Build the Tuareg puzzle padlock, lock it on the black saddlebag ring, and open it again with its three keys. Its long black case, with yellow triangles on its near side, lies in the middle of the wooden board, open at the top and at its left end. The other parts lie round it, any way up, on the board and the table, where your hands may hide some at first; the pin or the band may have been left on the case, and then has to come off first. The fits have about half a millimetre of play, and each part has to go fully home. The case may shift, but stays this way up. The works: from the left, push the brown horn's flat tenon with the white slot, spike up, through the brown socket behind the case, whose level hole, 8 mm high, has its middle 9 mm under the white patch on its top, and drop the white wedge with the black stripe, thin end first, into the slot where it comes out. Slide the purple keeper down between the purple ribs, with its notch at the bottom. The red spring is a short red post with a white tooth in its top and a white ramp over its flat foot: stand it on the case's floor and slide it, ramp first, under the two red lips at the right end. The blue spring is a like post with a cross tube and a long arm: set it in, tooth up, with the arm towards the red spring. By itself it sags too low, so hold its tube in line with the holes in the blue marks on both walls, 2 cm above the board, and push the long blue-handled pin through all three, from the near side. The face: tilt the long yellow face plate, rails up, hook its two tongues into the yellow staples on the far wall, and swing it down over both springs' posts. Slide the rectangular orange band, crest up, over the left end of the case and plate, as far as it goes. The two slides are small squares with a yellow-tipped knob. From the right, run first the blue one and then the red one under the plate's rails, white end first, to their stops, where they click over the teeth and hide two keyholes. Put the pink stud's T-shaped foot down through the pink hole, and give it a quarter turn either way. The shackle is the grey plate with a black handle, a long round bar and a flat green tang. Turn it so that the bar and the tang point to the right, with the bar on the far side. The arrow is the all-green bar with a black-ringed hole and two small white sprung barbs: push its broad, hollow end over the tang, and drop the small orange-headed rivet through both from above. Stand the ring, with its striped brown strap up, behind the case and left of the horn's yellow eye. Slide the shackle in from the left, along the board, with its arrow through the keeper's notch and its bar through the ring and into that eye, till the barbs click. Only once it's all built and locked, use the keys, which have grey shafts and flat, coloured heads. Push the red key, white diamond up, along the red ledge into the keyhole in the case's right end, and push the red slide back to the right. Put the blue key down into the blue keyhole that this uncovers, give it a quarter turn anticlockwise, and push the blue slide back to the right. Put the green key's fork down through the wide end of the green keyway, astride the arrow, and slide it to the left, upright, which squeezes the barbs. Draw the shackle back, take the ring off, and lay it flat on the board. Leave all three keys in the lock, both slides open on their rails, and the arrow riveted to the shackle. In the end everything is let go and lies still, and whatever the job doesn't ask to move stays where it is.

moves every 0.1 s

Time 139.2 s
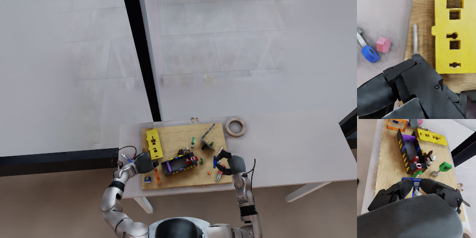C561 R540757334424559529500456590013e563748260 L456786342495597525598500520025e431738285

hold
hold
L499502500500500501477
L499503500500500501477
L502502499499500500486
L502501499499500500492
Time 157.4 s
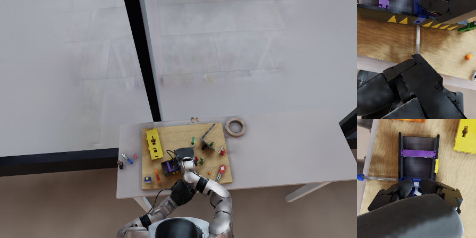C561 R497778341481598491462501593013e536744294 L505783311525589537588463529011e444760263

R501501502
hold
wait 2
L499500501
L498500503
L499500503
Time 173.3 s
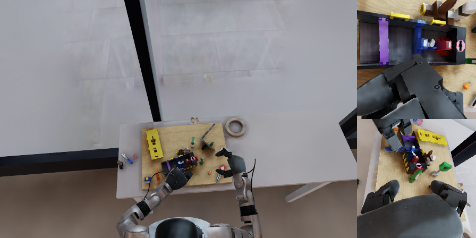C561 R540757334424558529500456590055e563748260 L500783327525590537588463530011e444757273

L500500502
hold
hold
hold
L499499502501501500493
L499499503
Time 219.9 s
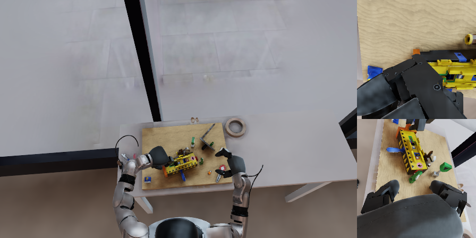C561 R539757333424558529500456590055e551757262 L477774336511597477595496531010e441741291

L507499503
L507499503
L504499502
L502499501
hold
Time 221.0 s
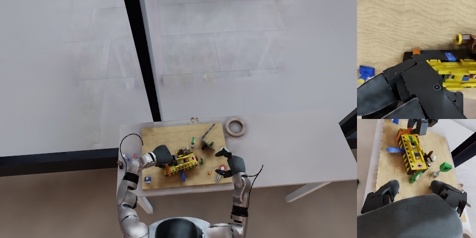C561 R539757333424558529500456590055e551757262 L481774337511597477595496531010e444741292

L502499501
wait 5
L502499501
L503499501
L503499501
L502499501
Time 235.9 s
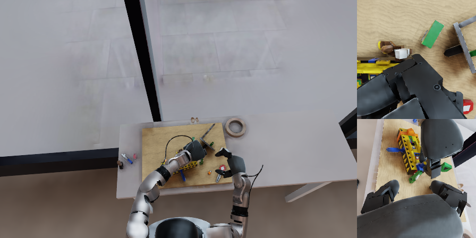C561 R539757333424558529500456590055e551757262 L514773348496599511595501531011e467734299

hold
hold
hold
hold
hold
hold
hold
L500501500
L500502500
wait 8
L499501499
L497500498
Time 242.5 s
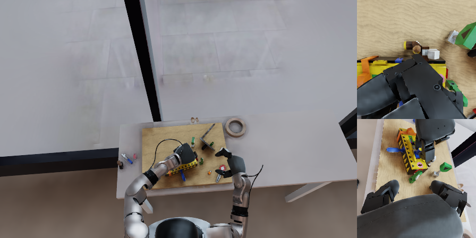C561 R539757333424558529500456590055e551757262 L503772344495599510595501531010e454738297

hold
hold
L498500499
L495500498
L495500498
L495499498
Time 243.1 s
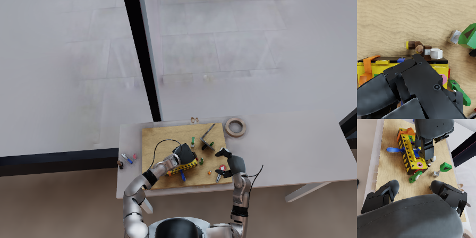C561 R539757333424558529500456590055e551757262 L502772344496599510595501531010e453738297

L493500498
L494500498
L498500499
hold
hold
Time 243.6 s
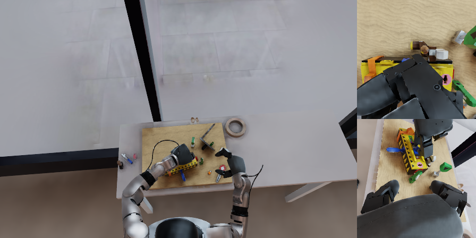C561 R539757333424558529500456590055e551757262 L500772343495599510595501531010e451738296

hold
L497500499
L494500498
L496500498
L496499498
L494499498
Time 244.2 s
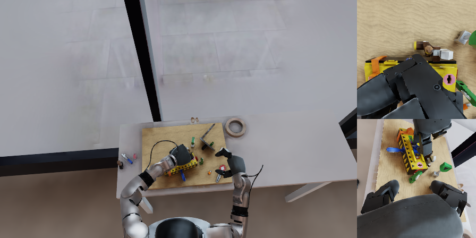C561 R539757333424558529500456590055e551757262 L498772343495599510595501531010e449739296

L495499498
L497500499
hold
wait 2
L497500499
L494500498501501500493
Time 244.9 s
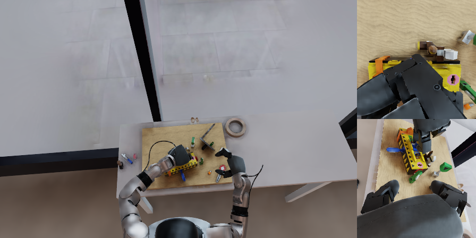C561 R539757333424558529500456590055e551757262 L496772342495599510595501531010e448739295

L494500498
L495500498
L494499498
L494499498
L497500499
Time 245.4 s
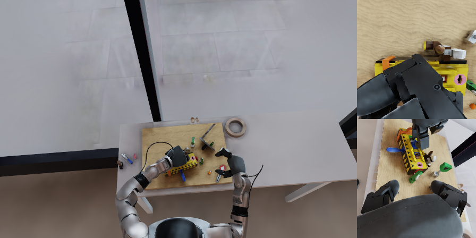C561 R539757333424558529500456590056e551757262 L494772341496599510595501530010e445739294

hold
hold
hold
L500500500
L499500500
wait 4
L499499499
L498499499
L498500499
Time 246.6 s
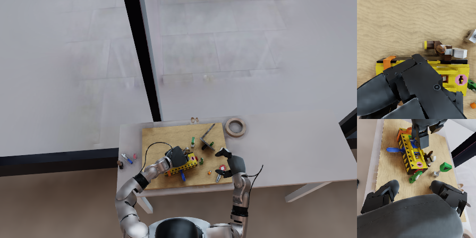C561 R539757333424558529500456590056e551757262 L493772341496599511595501530010e444739294

hold
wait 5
L499500501499499501523
L499500501499499501523
L500500500499499500515
L501500501500500500512
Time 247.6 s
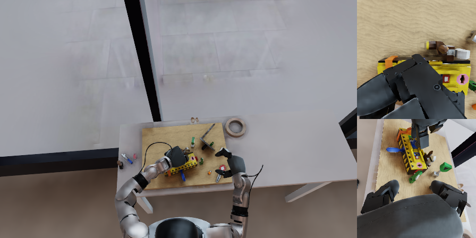C561 R539757333424558529500456590056e551757262 L493773341495599510595502531020e444739294

L502499500501500499509
L502499500501500499507
L503499500501501499506
L501500500500501500505
L500501500500501500505
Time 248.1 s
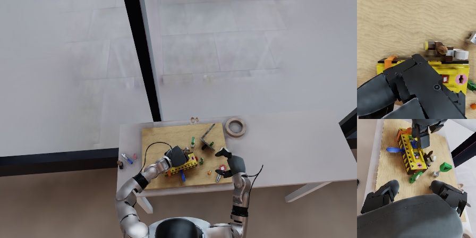C561 R539757333424558529500456590056e551757262 L493772341496599510595501531023e444739294

hold
hold
hold
hold
L501488499
L501476498
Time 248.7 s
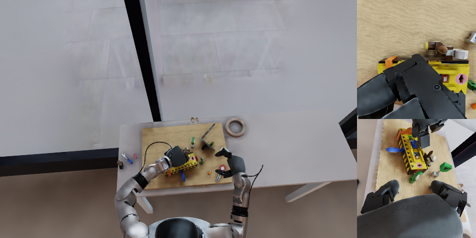C561 R539757333424558529500456590056e551757262 L493771341495599510595502530024e444739294

L499473496499500492500
L496478496498499485500
L493487496497499480540
L493492495497499477540
L492494496497499476536
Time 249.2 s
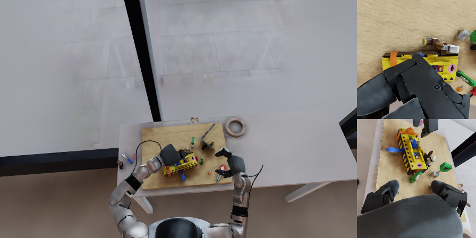C561 R539757333424558529500456590056e551757262 L490764339518598508593481532047e438739290

L493494496497499476525
L492494496497499477517
L491496497497499477512
L492502497498499481508
L494507498498499486507
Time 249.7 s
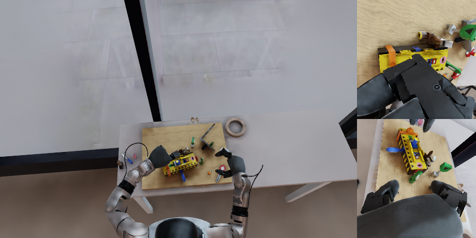C561 R539757333424558529500456590056e551757262 L487764338547588506582454534062e435741285

L496508499498499491506
L498508500499499495505
L499508499499500497505
L499510499499500499505
L499512498499500500505
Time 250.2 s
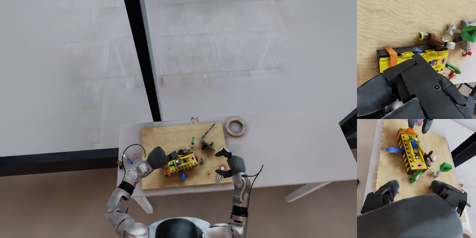C561 R539757333424558529500456590056e551757262 L487767338553585506578449535063e435743285

L499512498499500500505
L499509498499500500505
L499506498499500500505
L499504498
L500503498
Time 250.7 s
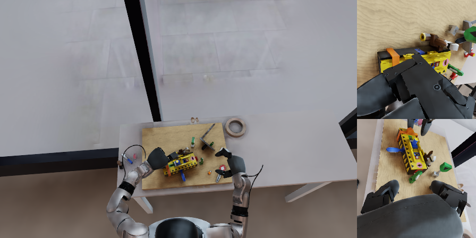C561 R539757333424558529500456590056e551757262 L486768338553585506578449535063e436743285

L500503497
L500503497
L500502498
hold
L501501500
L503501501
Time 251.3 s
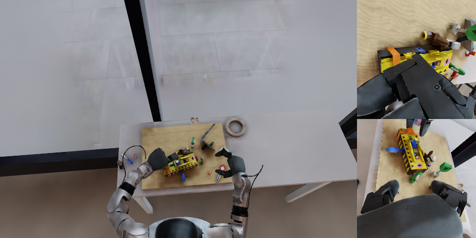C561 R539757333424558529500456590056e551757262 L487769338553585505578449535063e436744284

L502501501
hold
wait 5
L502499501
L504499502
L503499501
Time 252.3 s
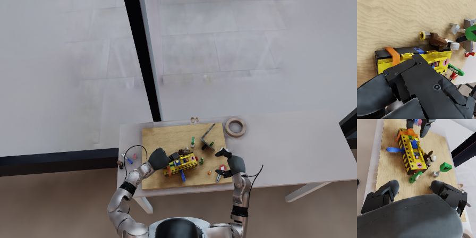C561 R539757333424558529500456590056e551757262 L488769338553585505578449536064e436744285

hold
hold
hold
L501500500
L502500500
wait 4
L499495499
L496490498
L497481498
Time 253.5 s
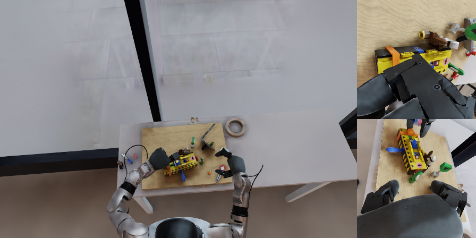C561 R539757333424558529500456590056e551757262 L488768338551586505580450535064e436743285

L497475500
L499482500
L499489501
L498495501
L498496502
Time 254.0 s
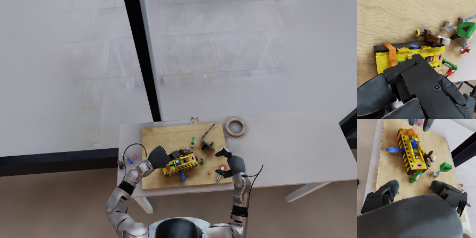C561 R539757333424558529500456590056e551757262 L488763337552585504579450535064e435742285

L498496502
L498497502
L498498501
hold
hold
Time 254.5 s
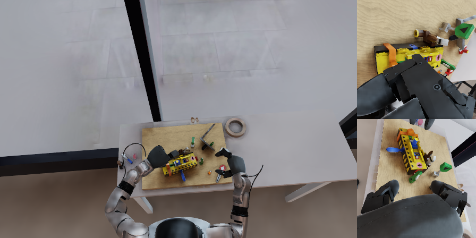C561 R539757333424558529500456590056e552756262 L487762338553585505579449535064e434742284

hold
hold
R503504506497501493470 L489499498496495496494
R506508511495502485470 L479498497492489491494
R507512514493502480479 L474497495490486487500
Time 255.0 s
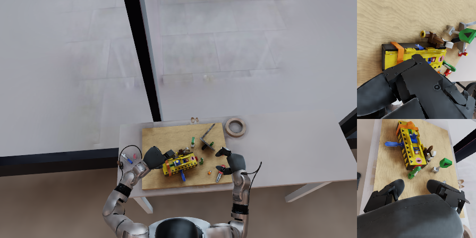C561 R540758336431566528496458591036e553755265 L482762337557582504572447545064e432743281

R507514514493502480490 L474494496490485485500
R508514514493502480500 L474493496491485484500
R508515514493502479500 L473493497491485484500
R508515514493503479500 L473493496491485485500
R508514514493503479500 L472493497491485485500
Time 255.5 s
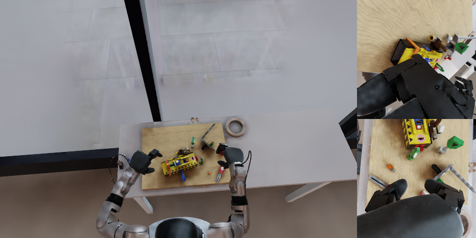C561 R543763342455586522487469594031e555752272 L470760335573568509546442568063e427744272

R509513514493503479500 L473494496490485485500
R510513514493503478500 L472494496490485485500
R510513514493503478500 L472495496490485485500
R510513514493503478500 L472495496490485485500
R510513514493503478500 L471495496490485486500
